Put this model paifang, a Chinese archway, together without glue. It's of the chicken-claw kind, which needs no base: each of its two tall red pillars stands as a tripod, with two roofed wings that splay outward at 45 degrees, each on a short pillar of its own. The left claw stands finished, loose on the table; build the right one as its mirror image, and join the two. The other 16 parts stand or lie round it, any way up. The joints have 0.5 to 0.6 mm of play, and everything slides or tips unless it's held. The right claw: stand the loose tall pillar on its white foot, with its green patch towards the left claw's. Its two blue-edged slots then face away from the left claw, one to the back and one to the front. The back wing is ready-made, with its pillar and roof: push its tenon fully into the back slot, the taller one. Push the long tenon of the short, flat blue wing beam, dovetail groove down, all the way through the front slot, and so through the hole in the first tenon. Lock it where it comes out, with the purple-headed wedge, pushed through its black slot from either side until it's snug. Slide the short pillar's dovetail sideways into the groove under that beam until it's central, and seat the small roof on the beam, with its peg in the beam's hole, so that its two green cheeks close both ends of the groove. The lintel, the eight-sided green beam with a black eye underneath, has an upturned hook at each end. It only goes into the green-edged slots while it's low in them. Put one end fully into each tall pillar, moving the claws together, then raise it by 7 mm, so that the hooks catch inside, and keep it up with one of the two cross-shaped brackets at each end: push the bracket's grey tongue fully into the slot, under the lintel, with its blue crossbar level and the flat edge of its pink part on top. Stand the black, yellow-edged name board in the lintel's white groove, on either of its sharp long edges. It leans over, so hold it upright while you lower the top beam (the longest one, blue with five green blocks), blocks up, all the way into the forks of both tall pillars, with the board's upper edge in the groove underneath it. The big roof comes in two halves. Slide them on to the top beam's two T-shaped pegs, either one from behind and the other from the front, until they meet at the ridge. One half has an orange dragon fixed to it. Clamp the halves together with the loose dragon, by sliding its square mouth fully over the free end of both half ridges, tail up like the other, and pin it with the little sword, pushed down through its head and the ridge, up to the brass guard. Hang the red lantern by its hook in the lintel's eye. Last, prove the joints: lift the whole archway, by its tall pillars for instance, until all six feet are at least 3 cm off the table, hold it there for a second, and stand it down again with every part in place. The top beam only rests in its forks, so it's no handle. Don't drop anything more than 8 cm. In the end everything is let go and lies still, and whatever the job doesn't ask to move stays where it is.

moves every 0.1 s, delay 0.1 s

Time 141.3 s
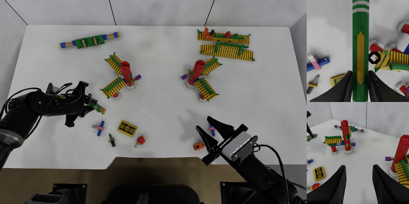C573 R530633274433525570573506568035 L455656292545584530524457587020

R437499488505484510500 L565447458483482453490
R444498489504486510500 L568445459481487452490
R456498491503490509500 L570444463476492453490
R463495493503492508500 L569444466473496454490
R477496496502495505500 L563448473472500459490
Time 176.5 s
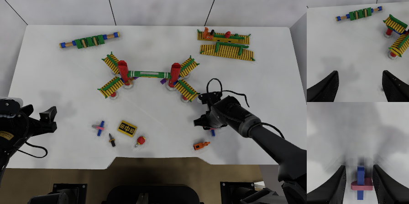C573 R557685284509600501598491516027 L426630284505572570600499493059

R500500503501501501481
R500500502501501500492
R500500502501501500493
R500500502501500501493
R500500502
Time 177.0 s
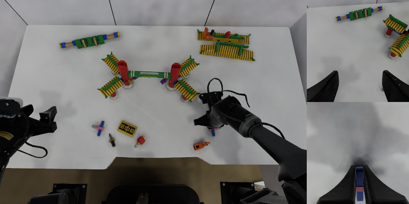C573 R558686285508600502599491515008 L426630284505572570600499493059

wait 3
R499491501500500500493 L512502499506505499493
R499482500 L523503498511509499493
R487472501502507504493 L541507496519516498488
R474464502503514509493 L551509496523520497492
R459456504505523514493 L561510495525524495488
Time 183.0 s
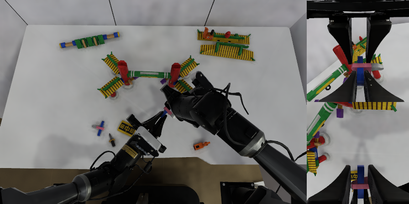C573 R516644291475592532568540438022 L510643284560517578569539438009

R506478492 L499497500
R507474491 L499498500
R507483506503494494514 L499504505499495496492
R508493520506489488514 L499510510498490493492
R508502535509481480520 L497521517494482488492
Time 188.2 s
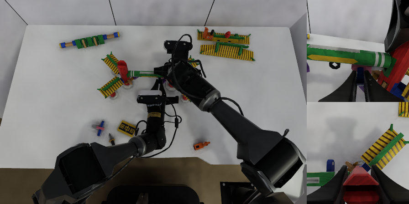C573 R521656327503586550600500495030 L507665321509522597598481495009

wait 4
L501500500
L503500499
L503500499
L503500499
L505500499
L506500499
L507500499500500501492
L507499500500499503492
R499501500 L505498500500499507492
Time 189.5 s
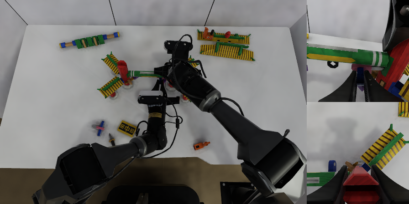C573 R521656327503586550600500495030 L508665320509522597598481495009

R497501500 L504497500501499511492
R494500500 L503497500501500512492
R492500501 L503497500501500512492
R493500501 L504498500501500508492
R492500501 L505499500501500505492
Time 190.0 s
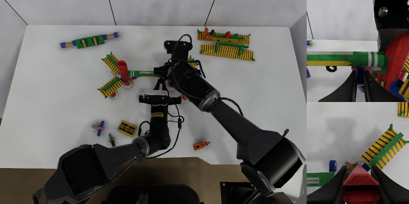C573 R521656327504586550600499494030 L509664320505523597600496495009

R490500501 L505500500
R489500501 L505500500
R489500501 L506500499
R489500501 L506500499
R490500501 L506500499
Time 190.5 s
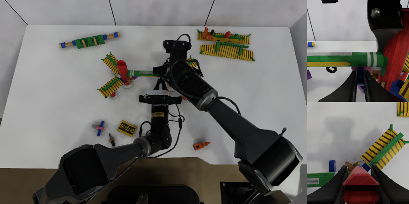C573 R521656327505586550600498493030 L509664320504522597600497497009

R490501501 L505500499
R490501501 L503500499
R490500501 L502500499
R491500501
R491500500
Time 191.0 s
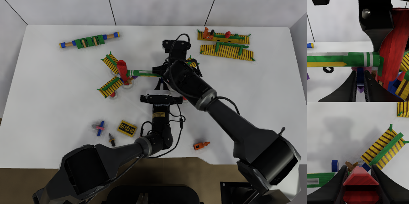C573 R521656327506587550600497493030 L509663321504522597600498496009

R491500500
R492501500
R492501501 L499502500499501494492
R492500501 L496504501499501488492
R492500500 L494505501499502484492
R492500501 L492505501498501484492
R493501501 L492504501498501489492
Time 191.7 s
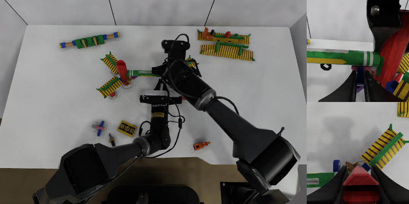C573 R520656327505586550600497494030 L509664321509521597599485494009

R495500501 L493503501498500494492
R496500501 L493502501
R497500501 L494502501
R497500501 L497501501499499503492
R497500501 L499500500499499507492
R497500501 L502499500500499510492
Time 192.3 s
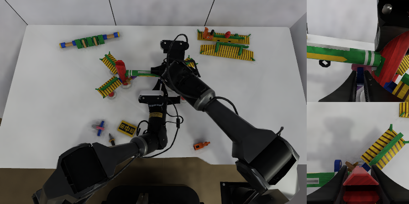C573 R519656327505586550600497494030 L509664321510521597598483494009

R497500501 L503499500500499508492
R497500501 L505499500500499508492
R497500501 L506499500500499508492
R497500501 L507499499500499507492
R497500501 L508499499500499505492
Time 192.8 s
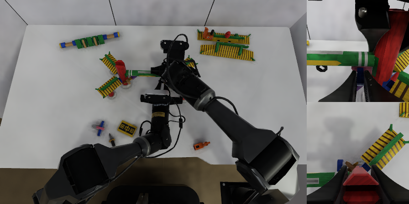C573 R519656327505586550600498494030 L510664321507522597600493494009

R497500501 L510499499
R497500501 L512500499
R497500500 L511500499
R497500500 L510500498
R496500499 L510500498
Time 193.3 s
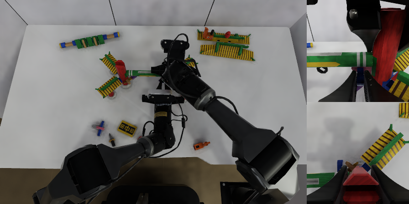C573 R520656328505586550600498494030 L511663321503522597600497497009

R496500499 L510500498
R497500499 L510500498
R497500499 L510500498
R496500499 L510500498
R497500499 L510500498
R497500499500500501521 L510500498500503499514
R496500499500500502521 L510500498500503499511
R497500499500500501516 L510500498500502499507
R502498499 L503502500
R503498499 L503502500
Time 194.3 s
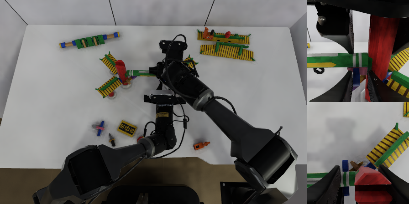C573 R518657328503586551600499495050 L513663320505522597600497496020

R502498499 L502502500
R502498498 L502502500
R503489493 L496500493
R503478488500500498500 L491498486500498501500
R502471484 L491497479
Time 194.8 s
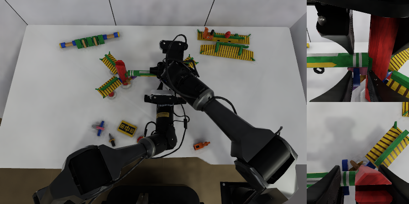C573 R518657326505587549600498494050 L513663319506522597600497495020

R502464484 L490495476
R501460486 L475493474496499501500
R501458487503499502500 L461492471492500503500
R501458486503499502500 L443497466488500504507
R503461485 L430505462485500506507
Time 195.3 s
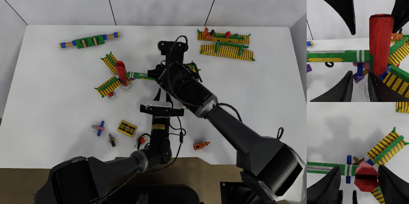C573 R517645319505587549600498494050 L507659307510528596599499490022

R508473492502490500500 L423513459483501507508
R513485499501481499500 L423517458482501507500
R517495505501471498508 L423521458482501507506
R519499508502466498508 L424524457482501507500
R518499508502465498508 L424528457482501508500
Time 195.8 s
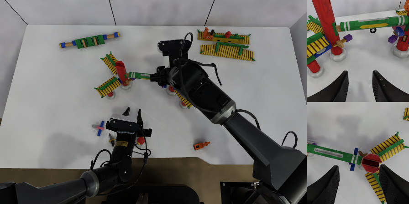C573 R518641317489588547598500522057 L480663288514550585598504482033

R516498507502465499505 L424531457482501508500
R514497506502469499500 L431531462484500507500
R514498505503472499500 L437531466486499506500
R512497504503479500500 L451528474489498505500
R511496504503484500500 L460526480492498504500
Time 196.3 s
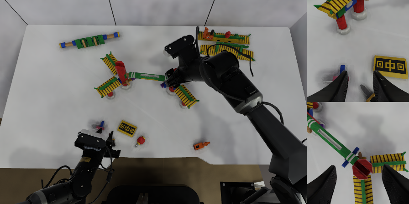C573 R521642318471588538581502558061 L460672273515566574596507474033

R510495503503491499500 L472518488495497503500
R509495502502495499500 L480511494497496502500
R509495502 L486506498498495501500
R509495502 L487505499499495501500
R509496502 L487505499499495502500
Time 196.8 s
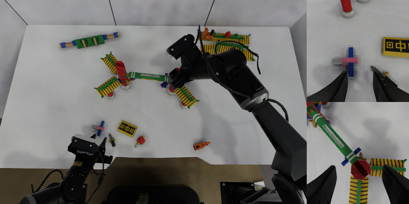C573 R521642319466587535574502567061 L455676269515570570596507472033

R510496502 L486505500499495502500
R508496502 L487504500499496501500
R505496501 L490503500499497501500
R502497500 L495501500
R501498500
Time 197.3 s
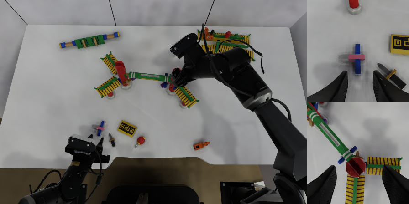C573 R523641319466587536574501567061 L451677269512571570597508476033

hold
hold
hold
hold
L501504503
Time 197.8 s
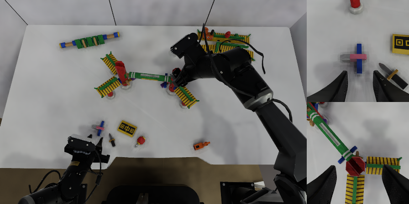C573 R523641319466587536574501567061 L451677269511570570597508476033

L500508507500499500500
L502512511
L504515514
L505513512
L505510509
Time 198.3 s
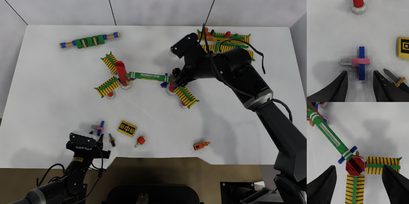C573 R523641319466587536574501567061 L451682274510571570597509478033

L504506506
L503503504
L503501503
L502501502
L502501502501501500466
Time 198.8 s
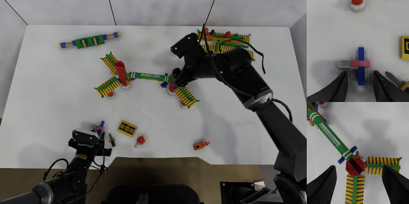C573 R523641319466587536574501567061 L451683275510571570597508477033

L503501501501501500466
L502500501501500500482
L500499501501500500492
L500499501501500500492
L500499501500500500492
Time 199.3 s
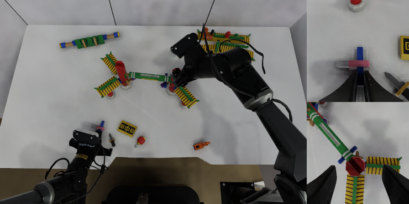C573 R523641319466587536574501567061 L452683275511571570597508477008

hold
hold
hold
hold
R499501502 L500492501
R499502504501501500500 L500484501
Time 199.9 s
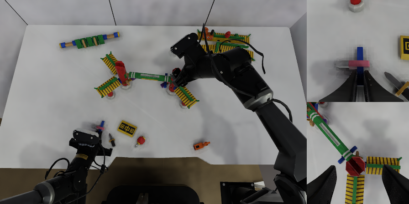C573 R523641319466587536574501567061 L452683275511571570597509476008

R499502504 L507484505498498492492
R499502503 L514488509497496483492
R499503502 L523490514493495476492
R499503501 L530489517491496473492
R500503501 L533488518488498476492
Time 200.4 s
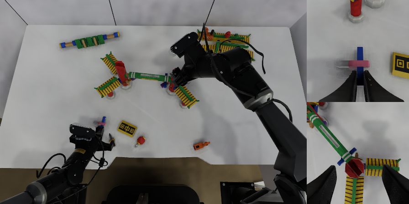C573 R523640320466586537574501567061 L457677280522571567598486483008

R499503501 L532489517486499480492
R499503501 L530491517485501488492
R499503501 L529493516484502493492
R499503500 L526495512486504497492
R499503500 L519496509490502503492
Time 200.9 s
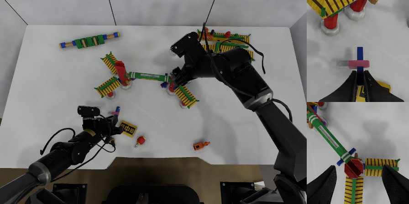C573 R523641320466586538575500566061 L469673288536576554593465487008

L519495510491501507492
L522494514494500513492
L524491518498498517492
L523491520504496519492
L522491520508493520492
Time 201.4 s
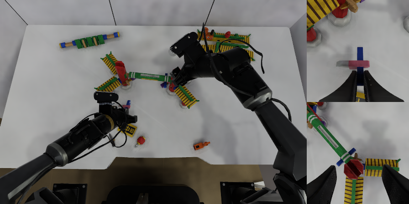C573 R523641320466586537575500566061 L479670295524584548597479488008

L519491518513492518492
L516490517516491516492
L511491514516493512492
L508492512515494508492
L503494516509496505492
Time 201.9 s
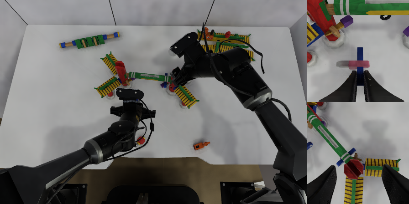C573 R523641320466586537575500566061 L487667301503576564600501493008

L501495521505497502492
L500495523503498501492
L498496524
L499497524
L501497525
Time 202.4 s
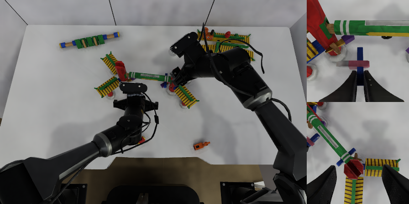C573 R523641320466586537575500566061 L487667310500574568600503497008

L502498524
L502498523
L502499522
L502498522
L502498515
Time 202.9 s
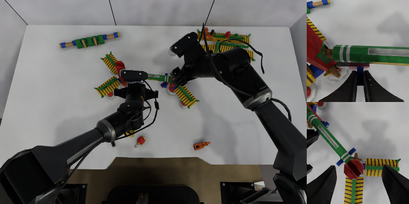C573 R523641320466586537575501566061 L488666319499573568600504497008

L501499508
L500499503
L500498502
L500498502
L500498502
hold
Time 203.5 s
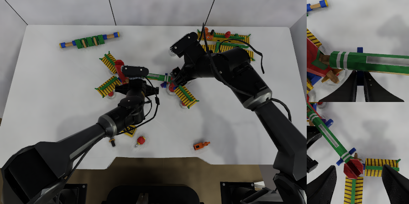C573 R523641320466586537575501566061 L488666321499574568600504496008

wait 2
R499506497500503500500
R499512494500507500500
R498516492500509499500
R498514491501510500500
R496511498502507501500
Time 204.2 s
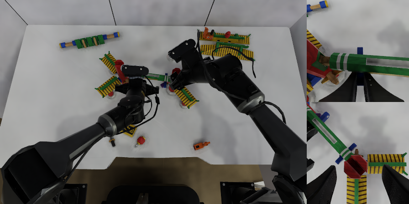C573 R523648318471588538579500561061 L488666321500573568600504497008

R494512505502504501500
R493513510
R492518511
R493517509
R494512506
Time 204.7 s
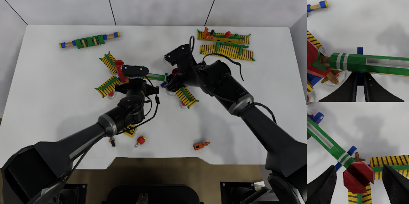C573 R521655321473587540583500556061 L488666321500573568600504497008

R496506503
R498502502
hold
hold
R499500500500499500460
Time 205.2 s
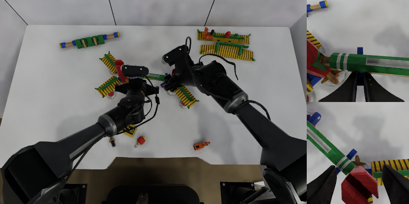C573 R520657322472587541583500556061 L488666321500573568600504497008

R499500500500499500460
R499500500500500500460
R500500500500500500471
R500500500500500500471
R500500500500500500471
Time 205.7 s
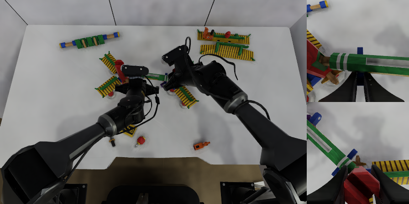C573 R520657322472587541582500557030 L488666321500573568600504497008

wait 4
R500499503500499500490
R501498506500497500490
R500498506
R500498507501496500490
R500498509501495500490
R499497509501496500490
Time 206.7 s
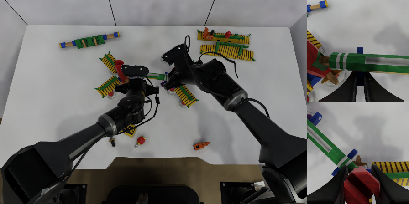C573 R519657323471587540580499560030 L488666321500573568600504497008

R499497509501495500490
R498498509500495500490
R499498508500496501490
R497497507501497501490
R495497505
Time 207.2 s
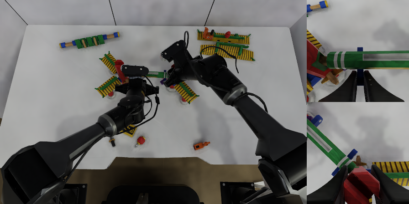C573 R519657325469587538576499564030 L488666321500573568600504496008

R494498504
R493498503
R493498503
R493498502
R492498501
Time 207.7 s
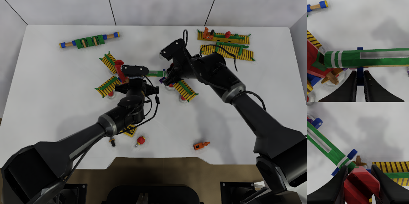C573 R518657327469587538576499565030 L488666321500573568600504496008

R492498501
R493498501
R494498500
R495498500
R496498500
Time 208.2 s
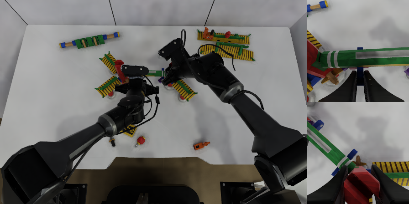C573 R517657327469587538576499565030 L488666321500573568600504497008

R496498500
R496499500
R497499500
R498499500
R498499500
R498499500
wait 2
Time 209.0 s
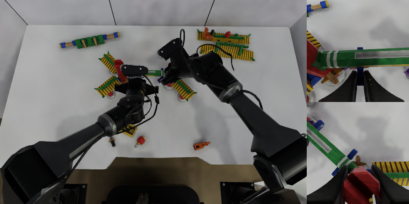C573 R516657327469587538576499565030 L488666321499573568600504497008

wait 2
L498499500
L495498501501500500492
L494497501
L495497500501500502492
L497496500501500505492
L497495500501500508492
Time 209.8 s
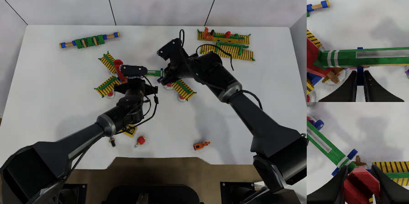C573 R516657327469587538576499565030 L487666321499573568600504497008

L497494501502500509492
L498495501501500510492
L499496500501500509492
L499497500501500507492
L500497500501500504492
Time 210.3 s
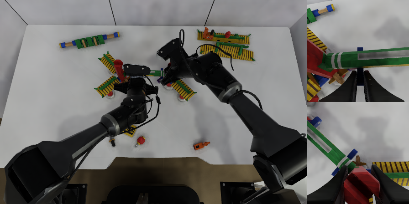C573 R516657327469587538576499565030 L486665321492573568599514497008

L501497501
L501497501
L501497501
L501497501
L501497501
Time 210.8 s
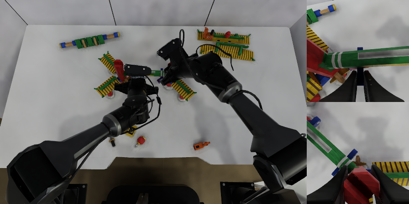C573 R516657327469587538576499565030 L486665321490572568599517497008

L501497501
L501498501
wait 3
L499500500
L497500501
L496500501
L496500501
L494500501
L493500501
L492500501500500498492
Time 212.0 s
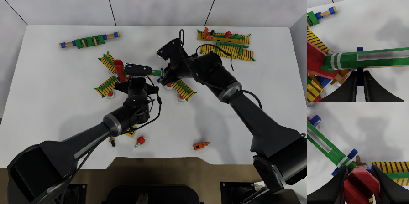C573 R516657327469587538576499565030 L485664322489572569598518497008

L492499500500500496492
L493498500500500492492
L493498500500500488492
L492498501500500487492
L491498501500500488492
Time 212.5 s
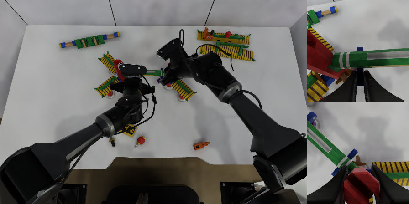C573 R516657327469587538576499565030 L483664322496572569600509496008

L492498500499500490492
L492499500499499493492
L492499500499499496492
L492500499
L492500499
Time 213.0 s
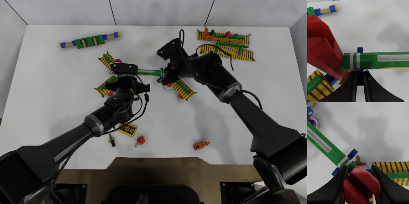C573 R516657327468587538576499565030 L480663322500573569600503497008

L495500499
L496500499
L496500499
L496500499
L496500499
L496500499
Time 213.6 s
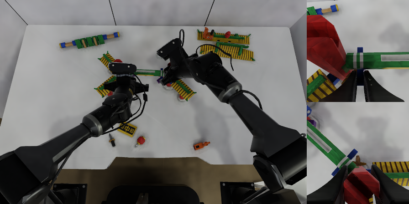C573 R516657327468587538576499565030 L480663322501573569600502496008

L497500499
L497500500
hold
hold
hold
